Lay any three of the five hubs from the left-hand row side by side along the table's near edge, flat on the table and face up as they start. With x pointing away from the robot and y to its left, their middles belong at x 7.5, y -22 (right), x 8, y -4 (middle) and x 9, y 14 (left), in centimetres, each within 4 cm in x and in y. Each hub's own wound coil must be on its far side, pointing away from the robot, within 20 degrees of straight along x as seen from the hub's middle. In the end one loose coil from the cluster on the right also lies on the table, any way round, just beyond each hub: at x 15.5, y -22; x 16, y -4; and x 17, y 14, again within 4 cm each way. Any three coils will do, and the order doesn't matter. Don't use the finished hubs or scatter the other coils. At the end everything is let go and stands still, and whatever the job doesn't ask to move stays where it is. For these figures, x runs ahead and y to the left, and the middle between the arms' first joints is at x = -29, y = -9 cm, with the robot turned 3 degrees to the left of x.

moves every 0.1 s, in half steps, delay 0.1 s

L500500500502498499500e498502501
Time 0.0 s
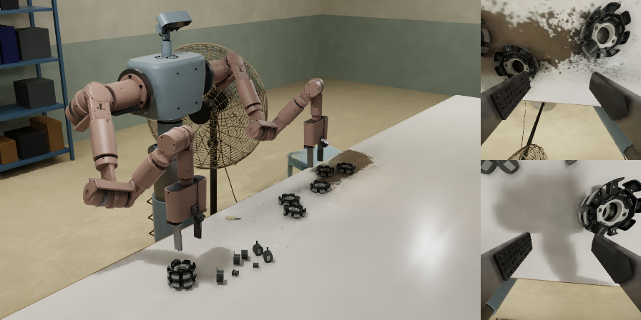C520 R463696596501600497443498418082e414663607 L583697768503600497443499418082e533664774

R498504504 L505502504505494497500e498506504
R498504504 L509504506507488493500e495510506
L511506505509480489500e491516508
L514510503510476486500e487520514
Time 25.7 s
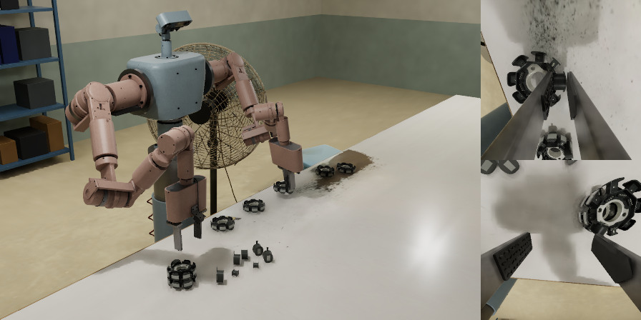C520 R463696596501600497443498418082e414663607 L553704723516597515564502423017e534661768

L498500521502472496490e494506502
L499500516502478496490e496504501
L499498513501486497490e497504502
L498500508501492497490e498504501
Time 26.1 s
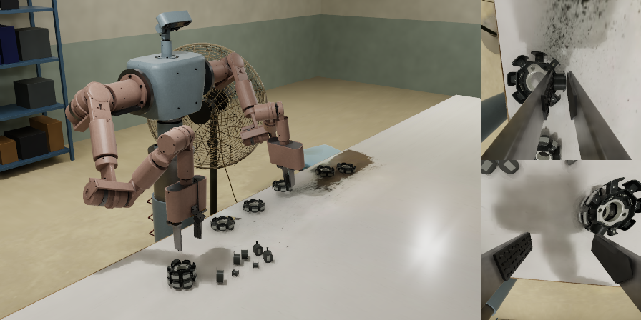C520 R463696596501600497443498418082e414663607 L553704726516597519577500436017e533661768

L501500504e498502501
hold
hold
hold
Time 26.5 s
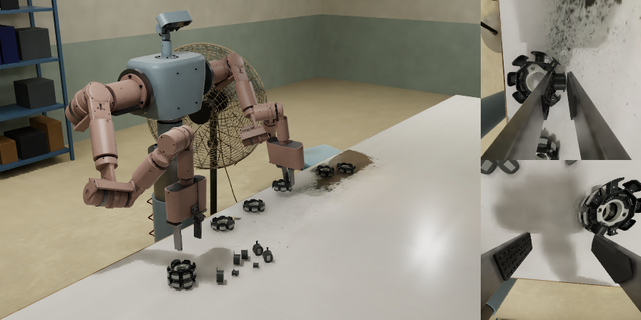C520 R463696596501600497443498418082e414663607 L553704727516597520579500439017e533662768

hold
L499512503
L499524503
L499516503e522498514
L501514502499500503490e529494517
L504518502
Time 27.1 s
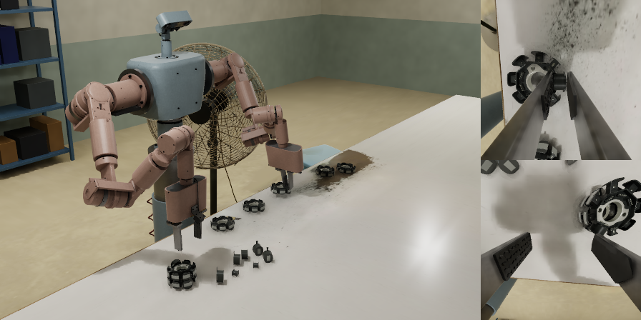C520 R463696596501600497443498418082e414663607 L552707727515597520579500439017e534663770

L502516503
L501512502
L500508500e515496507
L500504500500500500518e516492506
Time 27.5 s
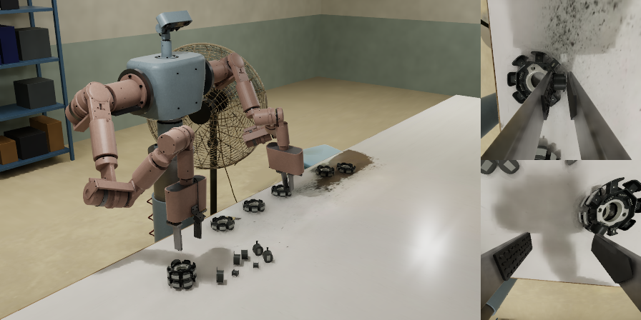C520 R463696596501600497443498418082e414663607 L552710727515597519579500439017e536663772

L501500502502500499518
L501488502500500500508
L500478500
L502472499500500500540
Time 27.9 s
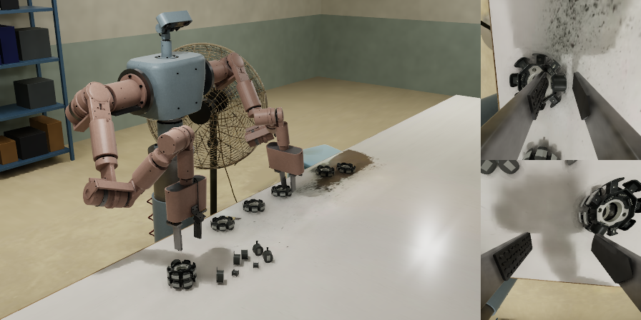C520 R463696596501600497443498418082e414663607 L552709728515597520579501439034e538662772

L502472499500500500540
L501470497500500500524
L499470498500500500508
L499482498e513486498
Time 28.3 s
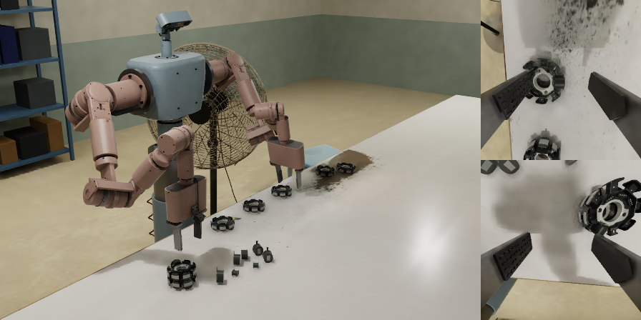C520 R463696596501600497443498418082e414663607 L553703728515597520579501438080e539659770

L499494498e514492503
hold
hold
hold
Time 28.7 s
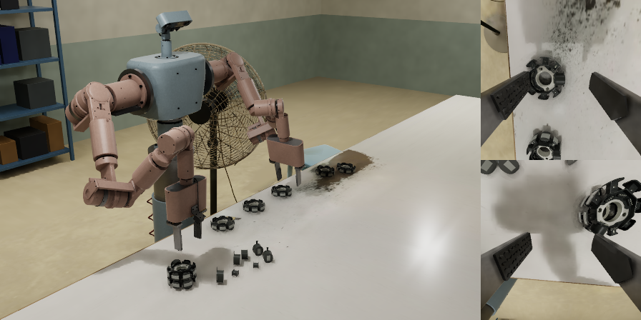C520 R463696596501600497443498418082e414663607 L552701727515597520579501438081e541658771

L515506514498500504500e511504516
L550516551496498515500e541514559
L591520595489496522500e569518610
L622506627480496521500e581516648
L631484636476496514500e575502657
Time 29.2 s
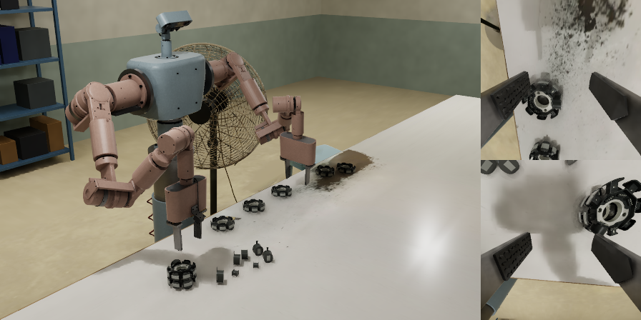C520 R463696596501600497443498418082e414663607 L565704740503599513578506438081e549660785

L617468623476496504500e559490644
L577472583484496499500e533490594
L535488539494496499500e513494540
L508498509
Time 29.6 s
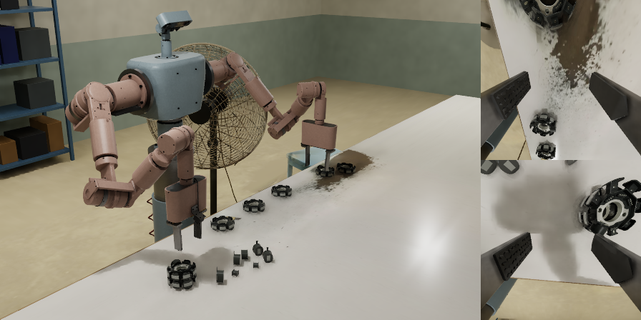C520 R463696596501600497443498418082e414663607 L585699761500600500579500439082e560659809

hold
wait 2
R506500498499498498500e499498498
R521500495497490495500e498496494
R540498491495480489500e495490489
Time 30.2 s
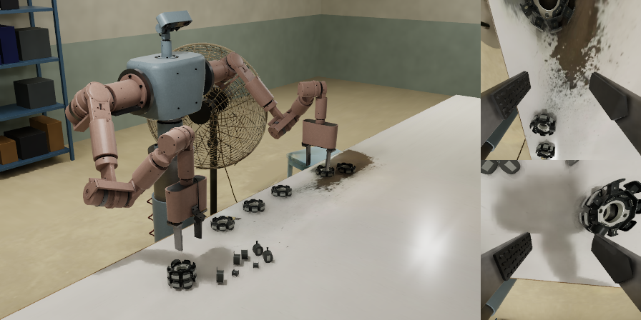C520 R464697597501600497444498417082e414662607 L585699761500600499579500439082e560659810

R559496491493470483500e490486482
R573496493492464479500e487482478
R583494501491460477500e485478474
R592490509492456474500e484472470
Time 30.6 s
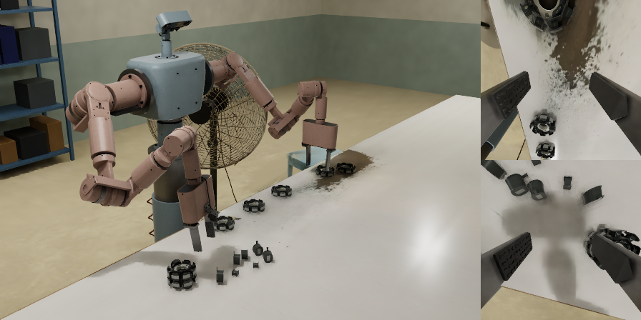C520 R478696596516599494465500406082e412660603 L585699761500600499579500439082e560659810

R592488521495454472500e481470469
R589486530498456472500e478468469
R583482539499458471500e478466469
R577480544501460470500e474466469
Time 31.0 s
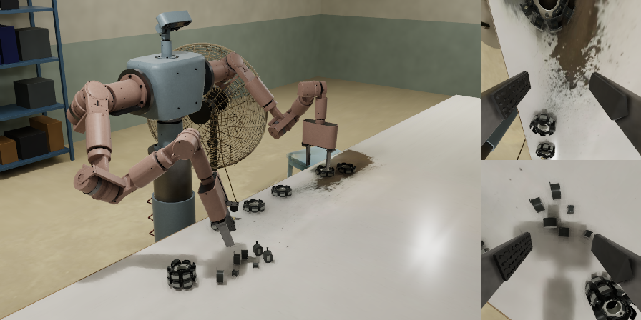C520 R498693601538593500499500400082e408654597 L585699761500600499579500439082e560659810

R566480542502466472500e472466471
R556478539503472473500e473466472
R546476534505478475500e474468477
R538474527506484477500e475470478
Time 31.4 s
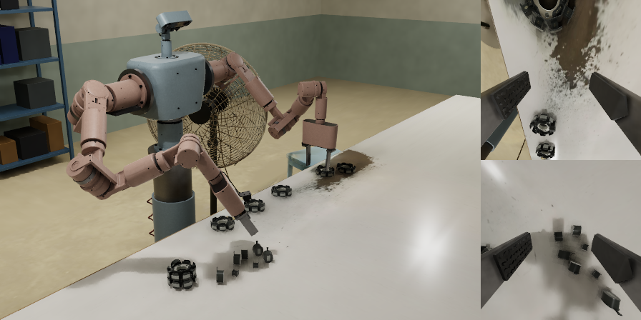C520 R512689611555583513524500403082e403647592 L585699761500600499579500439082e560659810

R529478517506488481500e477474482
R523482508504492485500e484480487
R517486503502496489500e488484489
R508492502503498493500e491490494
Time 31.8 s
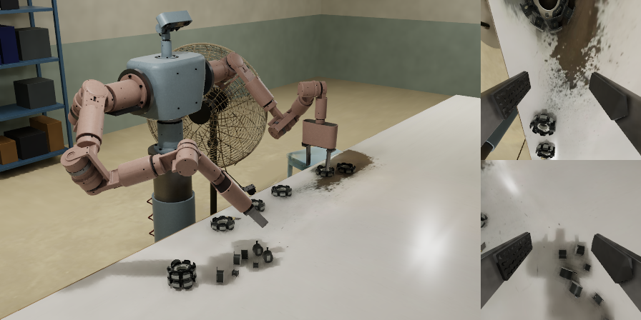C520 R518684615564574521532500405082e398642588 L585699761500600499579500439082e560659810

R503496501e496496498
hold
hold
hold
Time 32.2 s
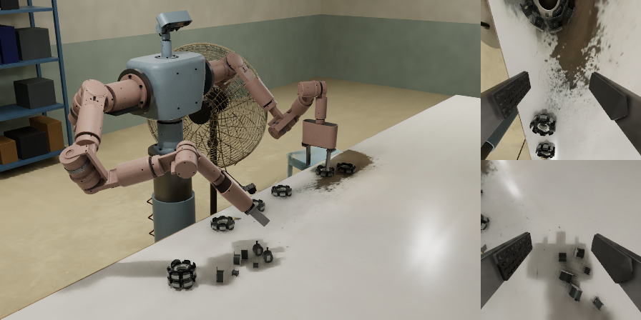C520 R518684615565573522532500405082e397641587 L585699761500600499579500439082e560659810

hold
R500510500498500501460
R499522498498500501460
R499526498500498500479
R497528499500498500492
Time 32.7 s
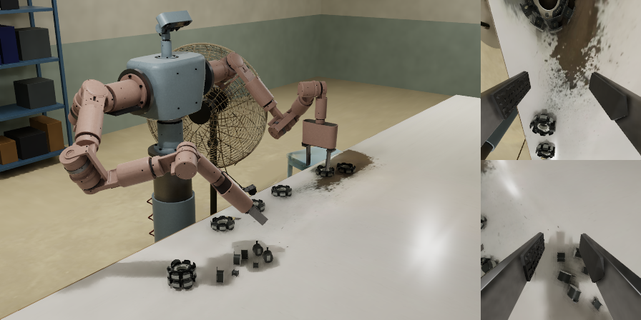C520 R519685614565573522533499405045e397642588 L585699761500600499579500439082e560659810

R497528499
R497528499
R500528500
R500528500
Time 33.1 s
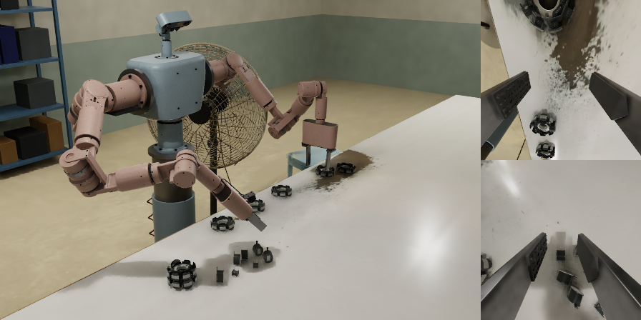C520 R518691614565573522533499406040e396644589 L585699761500600499579500439082e560659810

R500526500
R497528499
R497526499500498500500
R497526499
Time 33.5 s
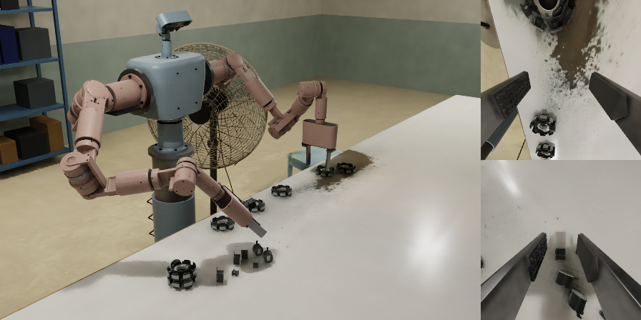C520 R518696613565573522534499406040e395647590 L585699761500600499579500439082e560659810

R500528500
R500528500
R500526500
R498526501
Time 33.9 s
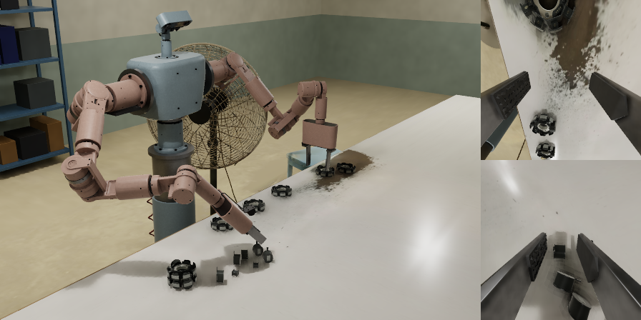C520 R518702613565573522534499406040e395649591 L585699761500600499579500439082e560659810

R498528501
R498528501
R500526500
R500526500
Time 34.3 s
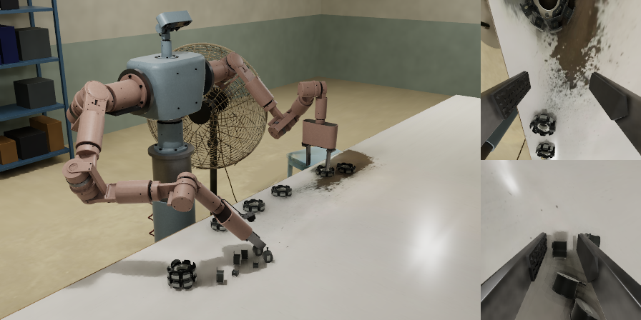C520 R518707613565573523534499406040e394651592 L585699761500600499579500439082e560659810

R500520500
R499514503
R499506503500500500460
R500502500500500500460
